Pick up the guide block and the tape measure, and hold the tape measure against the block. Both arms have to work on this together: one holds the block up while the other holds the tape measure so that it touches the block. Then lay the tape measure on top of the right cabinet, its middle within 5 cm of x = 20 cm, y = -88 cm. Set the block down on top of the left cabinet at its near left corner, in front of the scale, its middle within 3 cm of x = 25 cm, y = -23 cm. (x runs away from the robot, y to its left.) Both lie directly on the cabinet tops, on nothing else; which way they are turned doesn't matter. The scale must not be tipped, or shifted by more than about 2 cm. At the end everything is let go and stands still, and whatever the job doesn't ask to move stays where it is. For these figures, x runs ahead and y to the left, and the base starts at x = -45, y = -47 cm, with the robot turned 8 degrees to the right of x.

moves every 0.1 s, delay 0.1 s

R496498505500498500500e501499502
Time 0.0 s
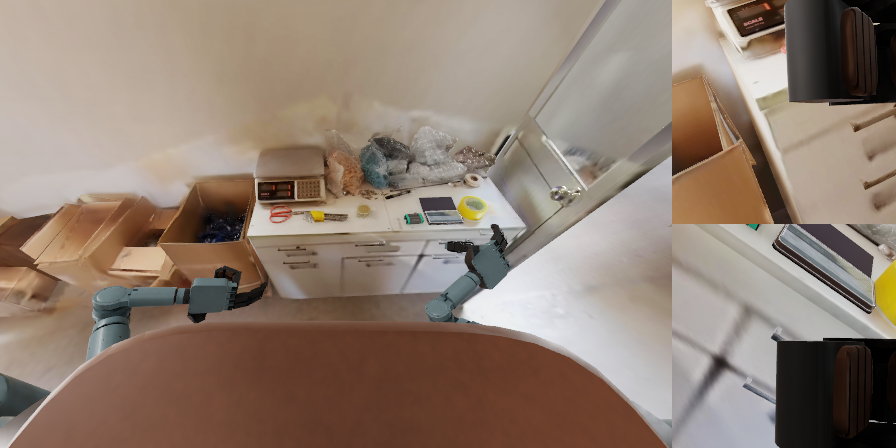C551 R612655354475571566404491474145e606623257 L412675328467543584594510531147e395629245 E500550

R486492517500493499500e503497508 L501501498
R469485532501486498500e505494515 L501501498
R453477543501479497500e507490522
R439472547499473495500e510487526
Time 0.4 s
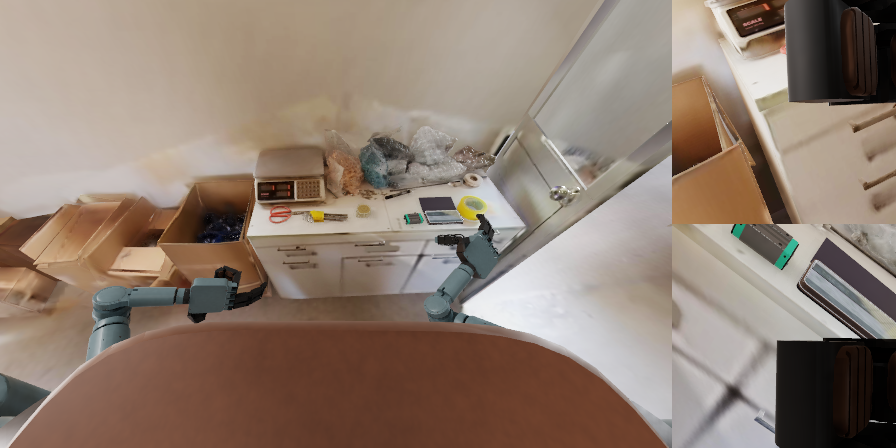C551 R599650365463572559411492455145e608621262 L412675328467543584594510531146e395629245 E500550

R429471544499469491500e512484529
R423474535498467487500e512480532
R423481523497467484500e512477532
R428490511496468481500e512475530
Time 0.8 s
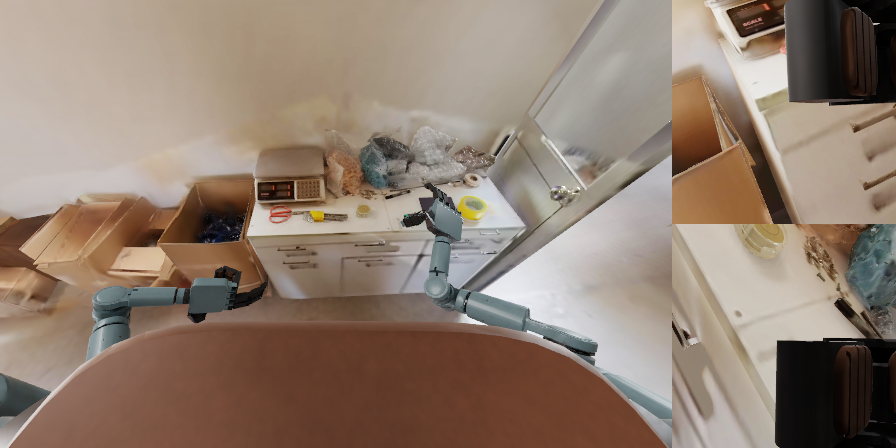C551 R564640380453581534444502417145e612614274 L412675328467543584594510531146e395629245 E500550

R438501501495469477500e512474528
R452510492494472477500e512474525
R468518487494476477500e511475521
R481521486494480478500e510478517
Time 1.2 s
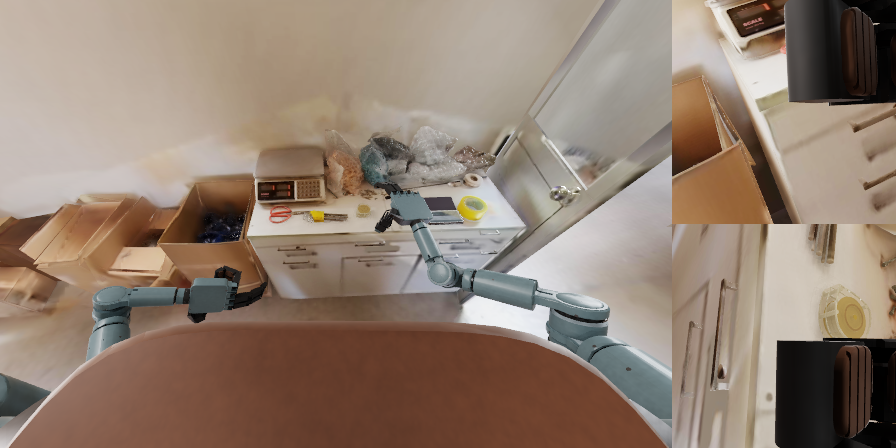C551 R541645376474596508486504401145e617604284 L412675328467543584594510531146e395629245 E500550

R492520487495484481500e508481513
R499516490497489487500e506485510
R503509496498494492500e504491506
R503502501499498496500e501497502
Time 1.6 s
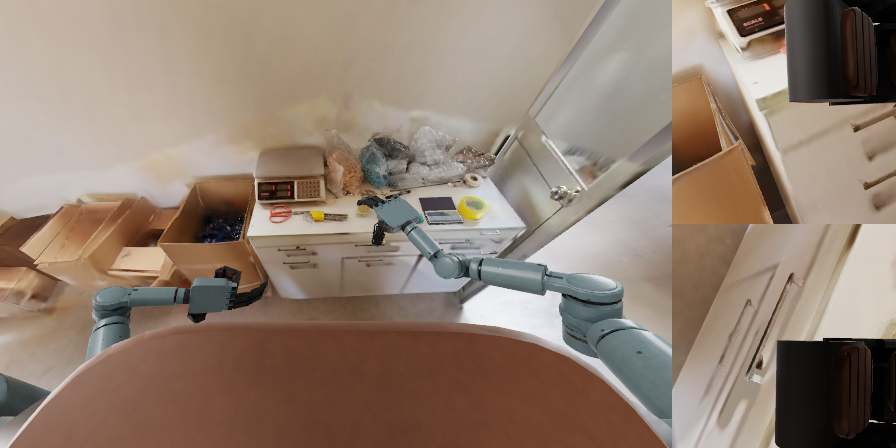C551 R538653370494600498506499400145e620598288 L412675328467543584594510531146e395629245 E500550

R503499503
R502499503
R502499503
R502499502
R503499503
R502499502
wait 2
B503496504
B507493508
B510489510
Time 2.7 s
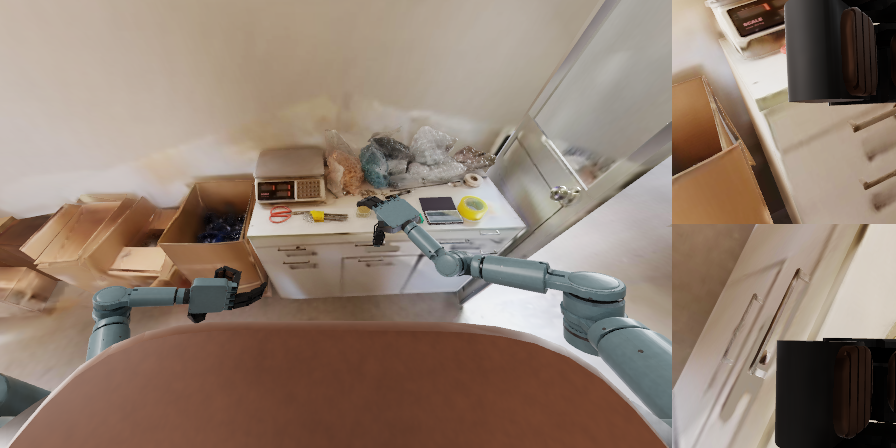C551 R539653371495600499506499400145e620597290 L412675328467543584594510532146e395629245 E500550

B512487513
B512486514
B513486514
B513486515
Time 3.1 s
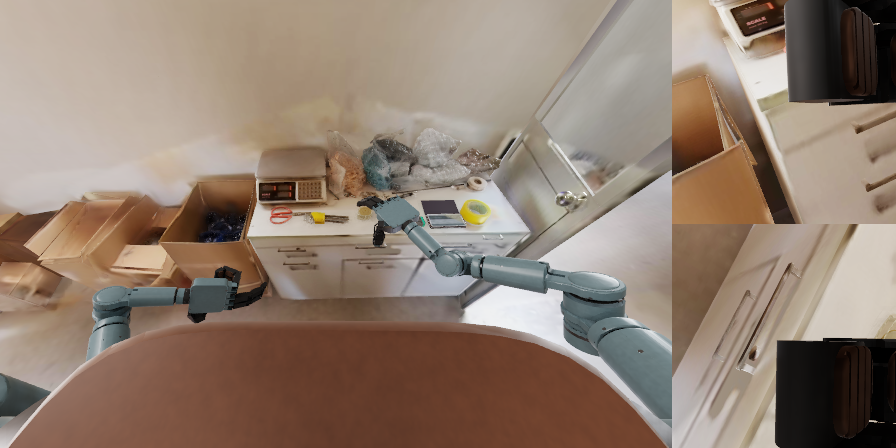C550 R537651367495600499507499400145e619595287 L411673323467543584594510532146e394627240 E500550

B513486515
B513486515
B512486515
B512486514
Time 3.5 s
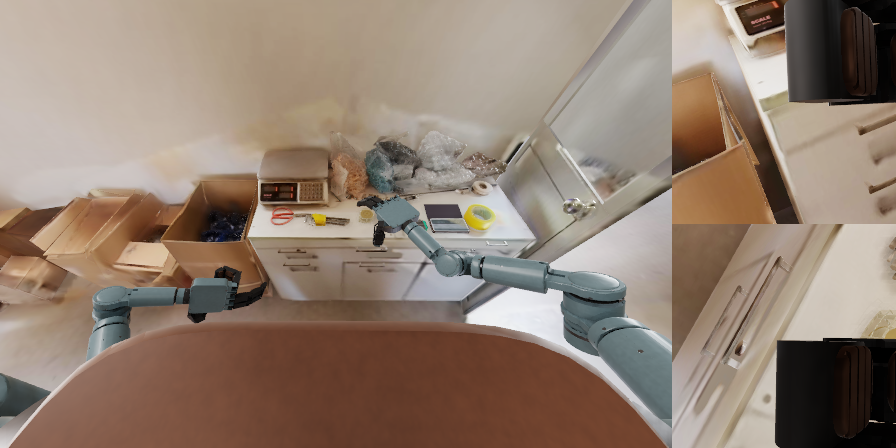C551 R533655371495600499507499400145e615600290 L407677327467543584594510532146e390632244 E500550

B512486514
B513486515
B513486515
B513486515
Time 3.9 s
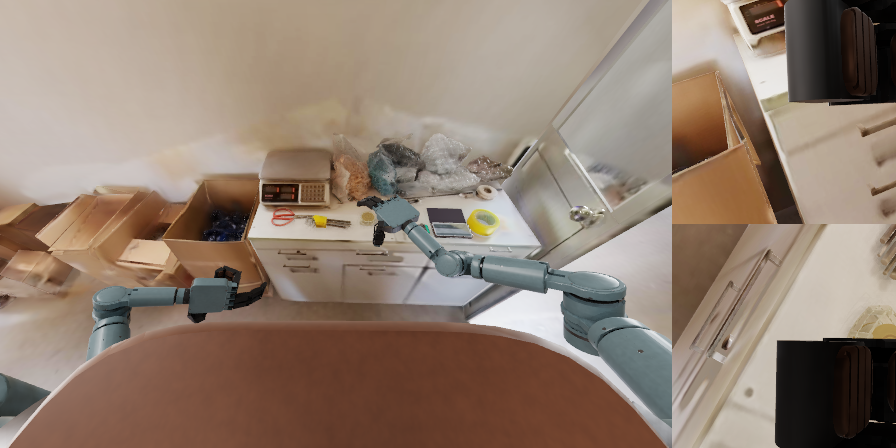C550 R536651373495600499506499400145e618595291 L410673329467543584594510532146e393627247 E500550

B513486515
B512487515
B512487515
B512487514
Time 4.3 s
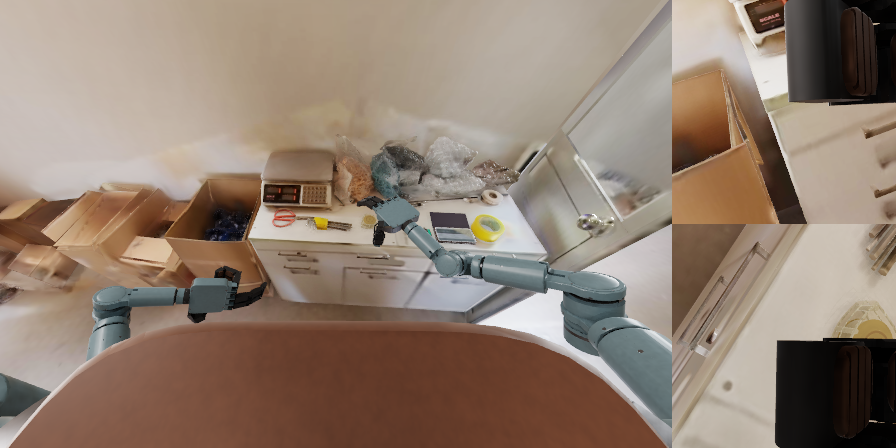C551 R536654369495600499506499400145e618598288 L410676326467543584594510532146e393630243 E500550

B512486514
B513486514
B513486515
B513486515
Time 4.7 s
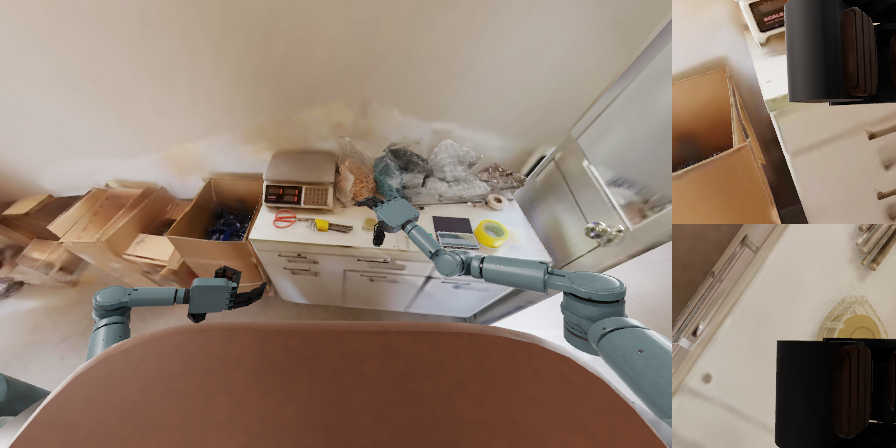C550 R535651373495600499506499400145e616595292 L408673330467543584594510532146e391627247 E500550

B513486515
B512486515
B512486515
B512486515
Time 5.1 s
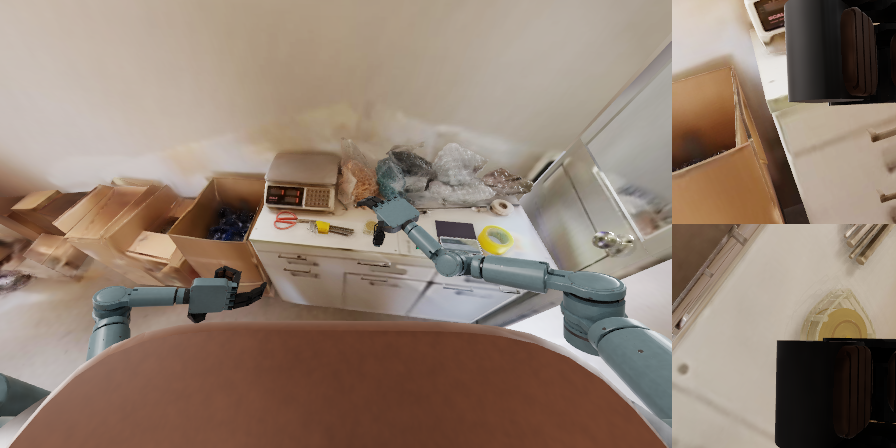C550 R537652373495600499507499400145e619596291 L411674329467543584594510532146e394628246 E500550

B512486515
B513486515
B513486515
B513486514
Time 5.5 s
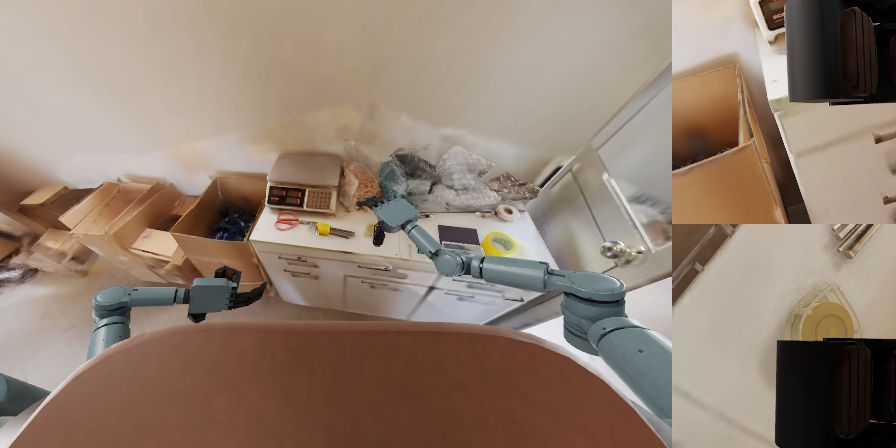C550 R534652374495600499506499400145e616597292 L408674331467543584594510532146e391629248 E500550

B512486514
B512486515
B512486515
B512486515
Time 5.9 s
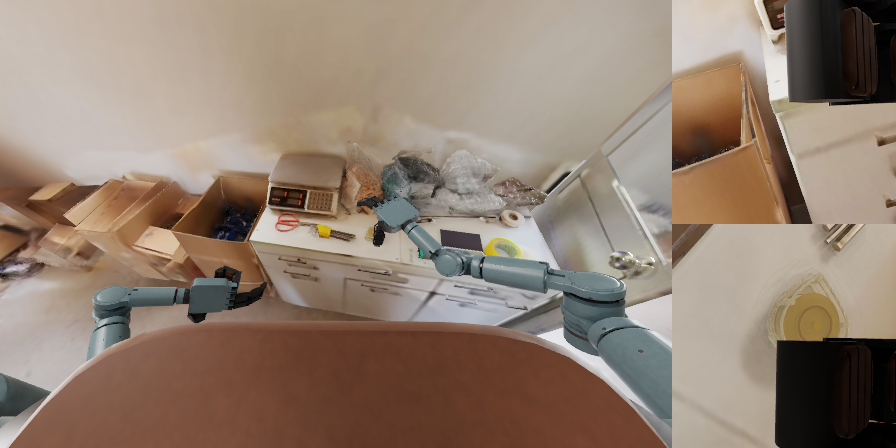C551 R534653370495600499507499400145e616597289 L408674327467543584594510532146e391629244 E500550

B513486515
B513486515
B513486514
B512486514
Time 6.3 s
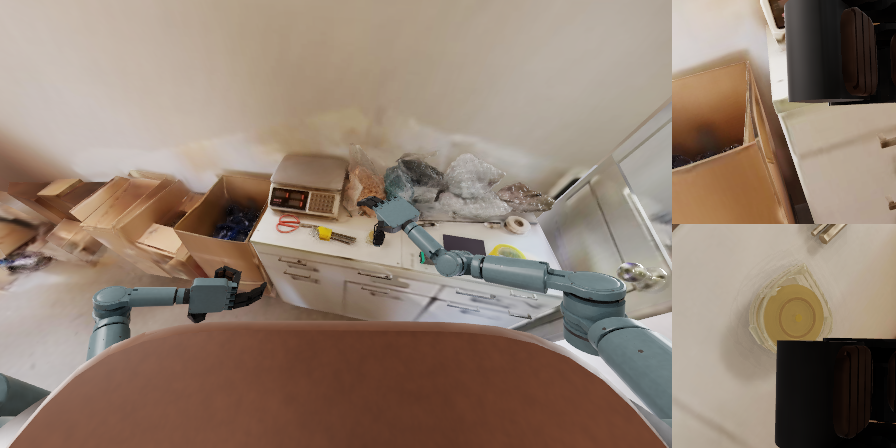C551 R537652372495600499507499400145e619596292 L411674328466543584594510533146e394628245 E500550

B512486515
B512487515
B512487515
B509490511
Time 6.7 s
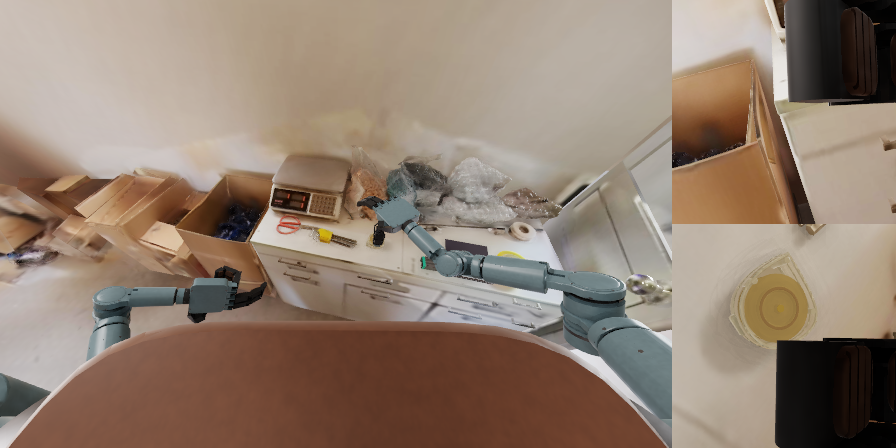C550 R536647369495600499506499400145e617592287 L409669326467543584594510532146e392624243 E500550

B506493506
hold
hold
hold
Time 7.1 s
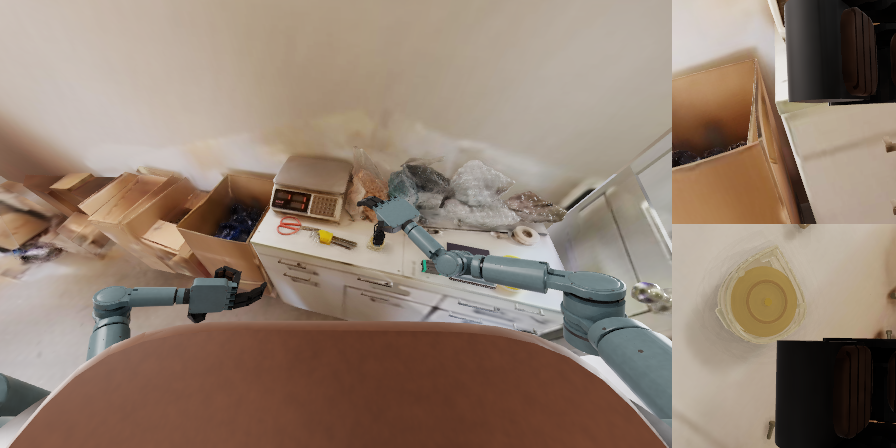C550 R538651372495600499505499400137e618596289 L411673329468543584594510531146e393627246 E500550

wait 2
R501506501501500499482
R502512501501500497482
R504514502500501496500
R503513502500500497500
R502509501
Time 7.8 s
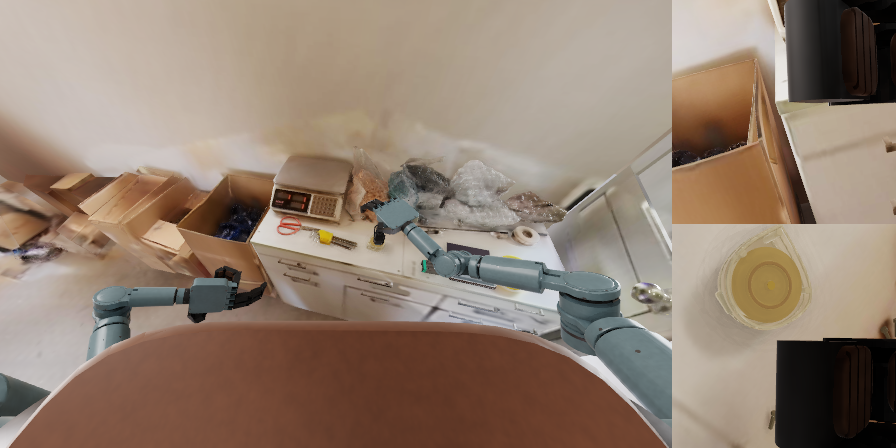C551 R537662371500600500505500400123e614603288 L408680327467543584594510531146e391634244 E500550

R502509501500500497485
R502512501500500496485
R502513501501500497495
R503514502501500497500e492507497
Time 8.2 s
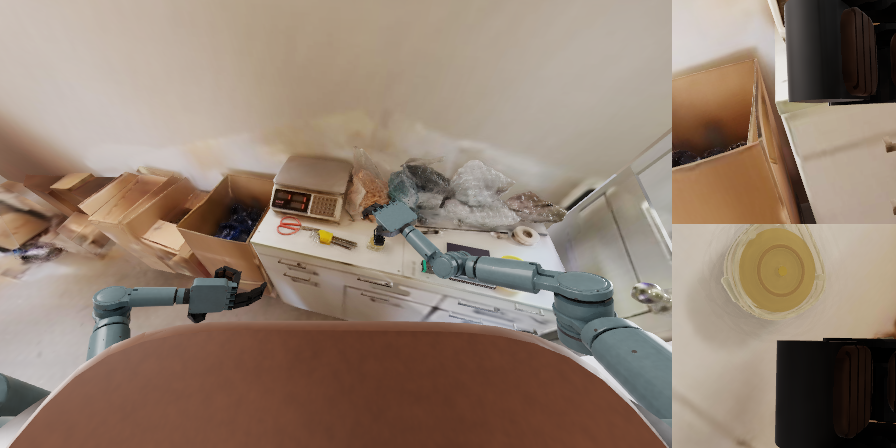C551 R538667372504600501505501400108e611604288 L408680327467543584594510531146e391634244 E500550

R502510501
R501509501500500498490
R502512501500500498490
R502514501500500498500
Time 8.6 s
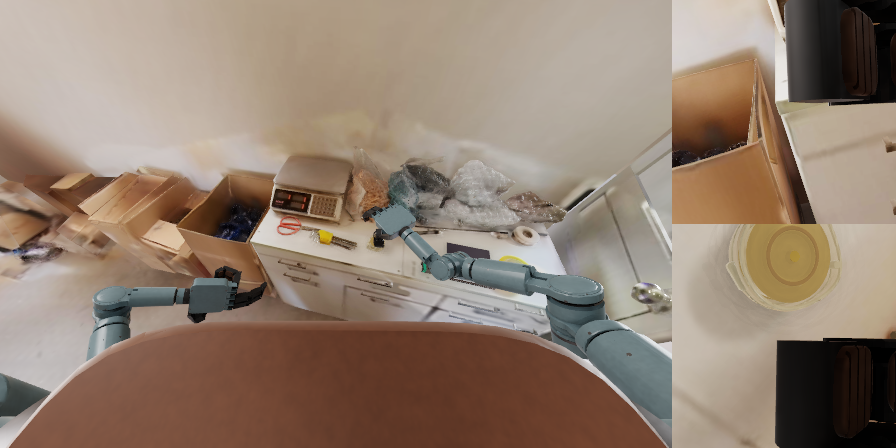C551 R539671373507600501505500400098e609605287 L408680327467543584594510531146e391634244 E500550

R502514501500500497500
R500509500
R500510500
R500513500
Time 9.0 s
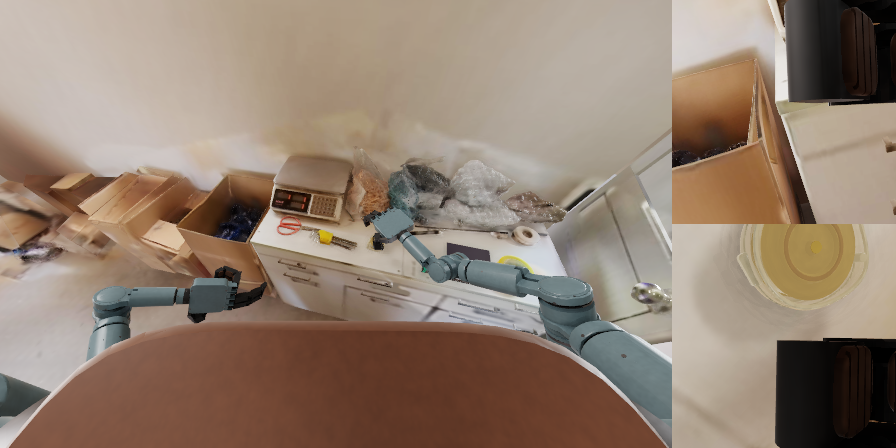C551 R539677373509600500505500400098e604607287 L408680327467543584594510531146e391634244 E500550

R500514500
R500514500
R500510500
R499507500
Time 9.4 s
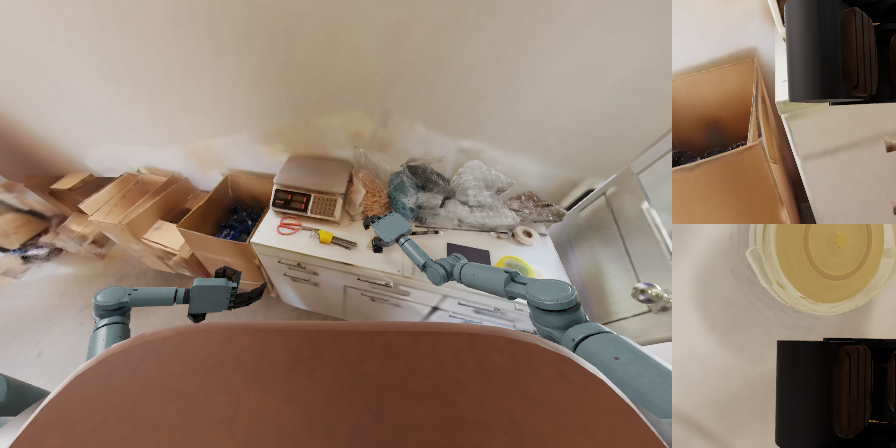C551 R539682373509600500505500400098e600609286 L408680327467543584594510531146e391634244 E500550

R499507500
R500506499500500500460
R500504499500500499460
R500502500500500499467
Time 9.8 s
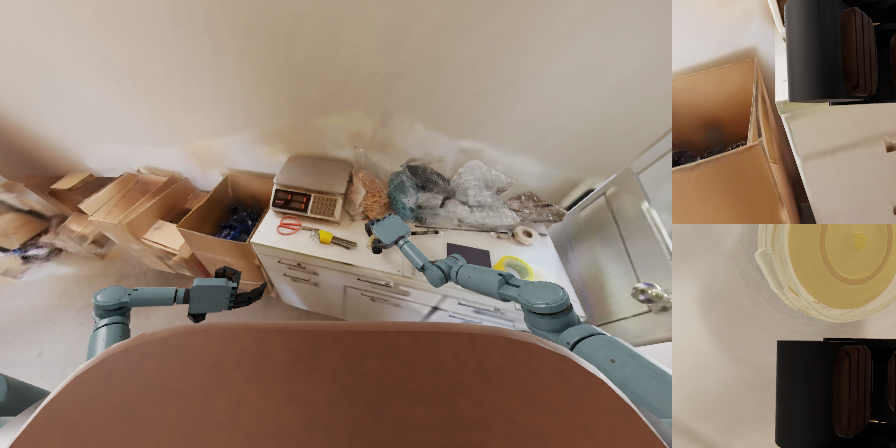C551 R539684373509600501505500400061e598609286 L408680327467543584594510531146e391634244 E500550

R499500500500500500472
R499500500500500500481 L501495502500496500460
R500500500500500500481 L502489503500492499460
R500500500500500500481 L502492502500495499465
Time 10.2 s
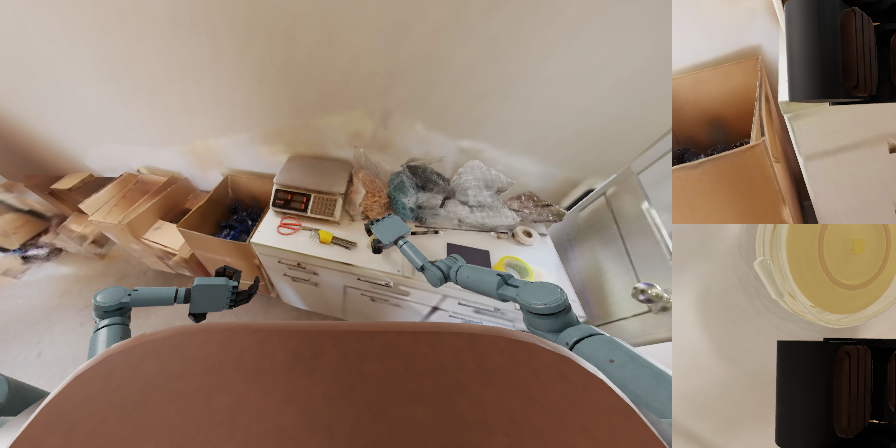C551 R539684373510600501505500400060e599609286 L409677328463544582592509537089e395635242 E500550

R500494500 L504486504500491499472
R500487500 L505476508500484499500
R491477493500503509490 L507473508500482498500
R481470485501505516490 L507473508500482498500
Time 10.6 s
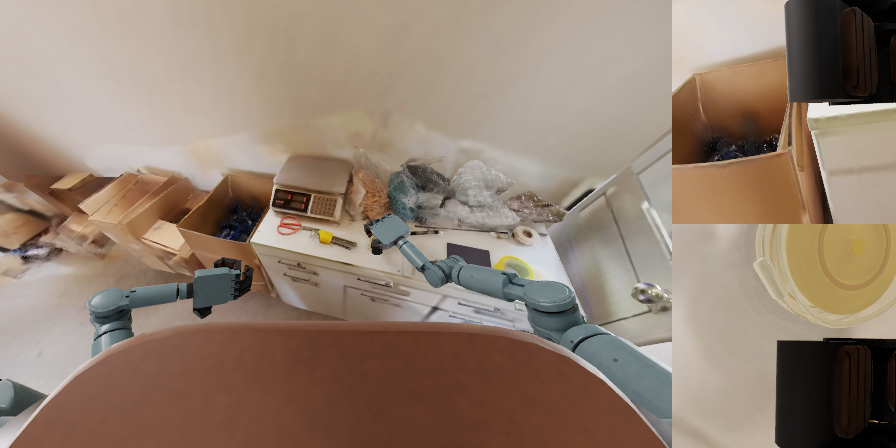C551 R537678372506600501504501400060e602610285 L411669330448546572583508554070e403635240 E500550

R478470482500506518490 L507472508501483499500
R478471482499506519490 L508472508501482499500
R478470482500505519490 L507473508500482498500
R478471481500505517490 L507472508500482498500
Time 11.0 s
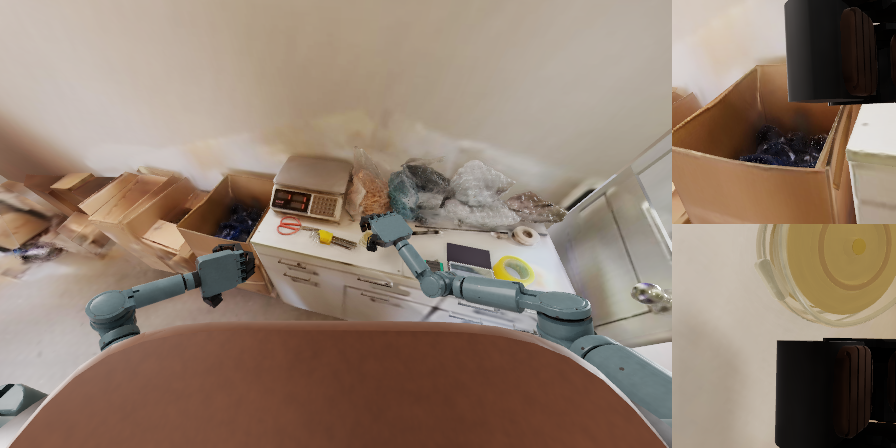C551 R527665364478598503495502400060e606612281 L413657334432548556566506575070e416634237 E500550

R488485489500503509490 L504484505501490499500
R496496497500501503490 L502496501
hold
hold
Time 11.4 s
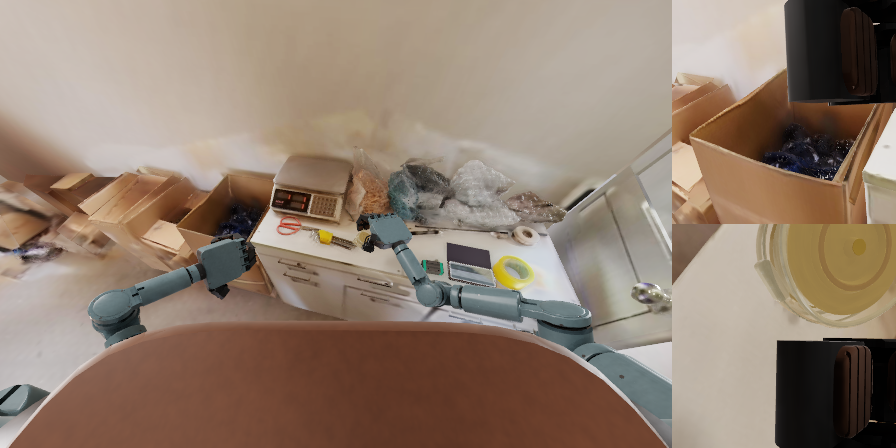C551 R524661361471596503492501400060e607615279 L414653335427548550559505581070e424632237 E500550

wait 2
L501500501e499500502
L503502503499498498500e499500502
L506504506497496495500e500500502
L509505510496494493500e501499504
